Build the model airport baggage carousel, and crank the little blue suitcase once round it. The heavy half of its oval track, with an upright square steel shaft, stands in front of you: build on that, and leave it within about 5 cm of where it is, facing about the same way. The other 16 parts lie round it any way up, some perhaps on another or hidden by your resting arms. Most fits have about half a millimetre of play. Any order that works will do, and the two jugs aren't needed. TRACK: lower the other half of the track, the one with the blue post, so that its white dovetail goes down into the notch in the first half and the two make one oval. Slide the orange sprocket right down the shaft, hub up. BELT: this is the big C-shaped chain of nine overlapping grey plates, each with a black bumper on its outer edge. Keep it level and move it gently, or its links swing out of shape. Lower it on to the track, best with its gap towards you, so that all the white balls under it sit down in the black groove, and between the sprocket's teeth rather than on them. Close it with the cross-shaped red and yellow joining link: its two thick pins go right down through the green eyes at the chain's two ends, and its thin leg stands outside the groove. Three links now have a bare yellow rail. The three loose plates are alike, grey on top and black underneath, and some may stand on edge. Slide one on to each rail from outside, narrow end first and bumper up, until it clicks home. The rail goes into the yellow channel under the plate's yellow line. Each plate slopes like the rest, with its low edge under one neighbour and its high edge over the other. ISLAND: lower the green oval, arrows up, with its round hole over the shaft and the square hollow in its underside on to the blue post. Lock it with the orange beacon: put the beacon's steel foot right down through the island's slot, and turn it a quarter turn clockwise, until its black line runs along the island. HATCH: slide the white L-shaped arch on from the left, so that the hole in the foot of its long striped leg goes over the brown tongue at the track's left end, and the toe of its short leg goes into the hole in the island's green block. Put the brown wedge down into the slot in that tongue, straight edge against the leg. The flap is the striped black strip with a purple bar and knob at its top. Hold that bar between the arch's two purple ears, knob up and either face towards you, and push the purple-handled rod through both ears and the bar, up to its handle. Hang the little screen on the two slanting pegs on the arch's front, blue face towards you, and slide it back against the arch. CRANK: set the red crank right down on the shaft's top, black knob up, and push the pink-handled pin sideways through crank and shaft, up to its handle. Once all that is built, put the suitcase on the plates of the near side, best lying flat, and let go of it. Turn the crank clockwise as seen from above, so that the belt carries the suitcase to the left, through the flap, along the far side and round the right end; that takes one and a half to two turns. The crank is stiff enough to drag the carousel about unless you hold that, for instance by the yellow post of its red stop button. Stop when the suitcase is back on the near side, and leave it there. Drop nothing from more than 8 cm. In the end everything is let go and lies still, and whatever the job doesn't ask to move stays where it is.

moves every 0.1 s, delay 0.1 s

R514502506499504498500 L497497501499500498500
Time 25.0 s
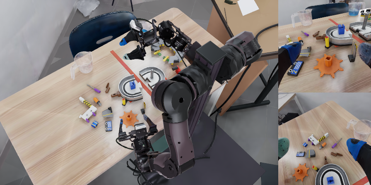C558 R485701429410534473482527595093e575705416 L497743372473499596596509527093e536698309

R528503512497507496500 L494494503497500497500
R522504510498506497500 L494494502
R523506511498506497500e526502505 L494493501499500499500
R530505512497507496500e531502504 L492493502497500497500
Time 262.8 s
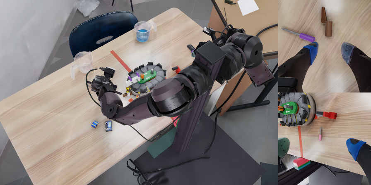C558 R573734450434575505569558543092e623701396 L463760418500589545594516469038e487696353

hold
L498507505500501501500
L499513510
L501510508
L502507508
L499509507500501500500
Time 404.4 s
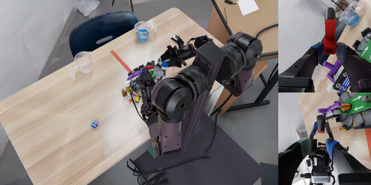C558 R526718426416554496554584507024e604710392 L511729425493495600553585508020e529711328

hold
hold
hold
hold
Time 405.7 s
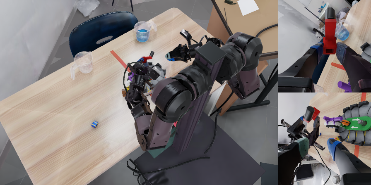C558 R534714431406535500531584544030e609708386 L508718433526502597560578483020e513710334

R509497506515495509500 L497485506498518497490
R509497506515495509500e500500499 L499485504497518497490
R508497505515495509500e499501500 L501486501497518497490
R506495505515495510500 L502485500498518497490
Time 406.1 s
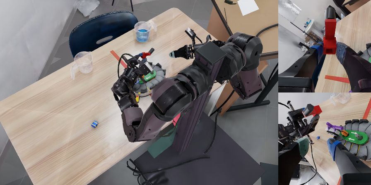C558 R538713433403522498516574565030e611707386 L508713434551503586557573464020e503707341

R504495505515494510500 L504486497497519497490
R504495505516494510500 L505486495497519497490
R503493505517495510500 L506486493497518497490e474480513
R504498499516493507500e571432582 L508487491496518497490e475479512
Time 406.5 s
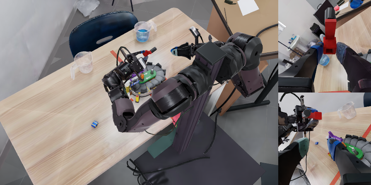C558 R538707437400503499501560580030e617702394 L511708432572502569550568446020e494702347

R507505492518489504500 L510488487496518498490
R508504492520488505500 L512487486497518497490
R508503494521488505500 L514490483497515497490
R504498499519491506500 L514492482497512498490e487486498
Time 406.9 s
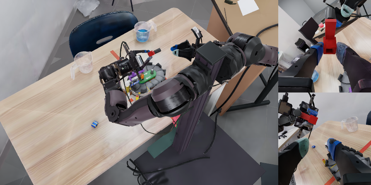C558 R540708434401495486485538592030e629688413 L516704427587501549538562432020e488697350

R499494502518493509500 L509495488499507499490e488486497
R497492501517494510500 L501499496
R496493501516494510500
R495492500516495511500
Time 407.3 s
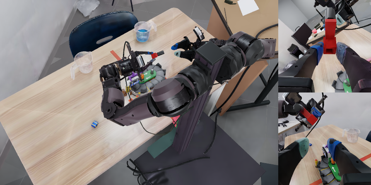C558 R539706434404487475473511596030e627686420 L519703424590501544534561429020e485693350

R494493498516495510500 Le493490500
R494491498516495511500e487502513 Le491488500
R493492498516494511500e486499516
R492493497517493510500 L499498500
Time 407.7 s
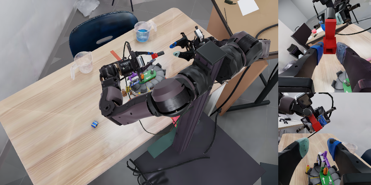C558 R537704431409480462465485592030e622689422 L518703424590501543534561428020e483691350

R491491498517494510500
R489491496516495511500 Le492488501
R489492495514495510500 Le491487502
R489494495511496508500e487499511
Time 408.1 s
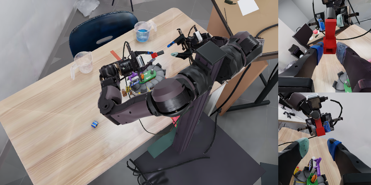C558 R534701430416479451462459583030e617690426 L519703423590501543534561428020e482689350

R490495496509497506500e490497511
R494496498507497504500
R495496499506498503500
R494498497505498503500
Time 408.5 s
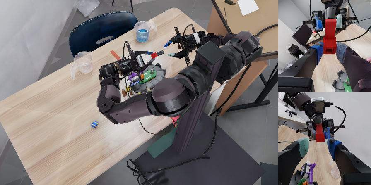C558 R532700428419478445462449577030e614690429 L518702424590501544534561429020e481688350

R493498496505498503500 Le496493502
R493497496505498503500 Le496494502
R495498498503499502500
R498499499
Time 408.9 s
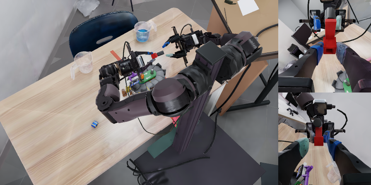C558 R529699427421479442462443573030e612691429 L518703423590501544534561429020e480687350

hold
hold
hold
R493499495
R487497491
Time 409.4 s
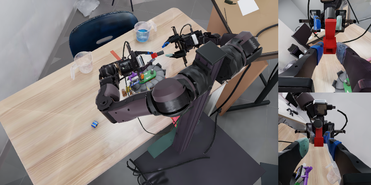C558 R529699427421479443462443573030e611692429 L518702423590501544534561429020e480686350

R490496491
R492496492
R491496493
R490495492
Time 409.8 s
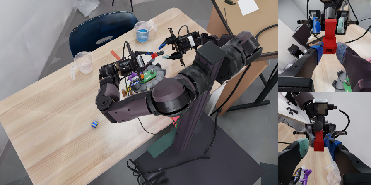C558 R525699424421480443463442572030e610693429 L518702423590501544534561429020e480686350

R494496494
R496497495e497497505
R495498495e497496505
R494498495
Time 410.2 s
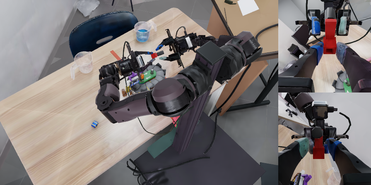C558 R522698421421478442462443573030e609693429 L518702423590501544534561429020e480686350

R496497498
R496497497
R495497496
R496497496
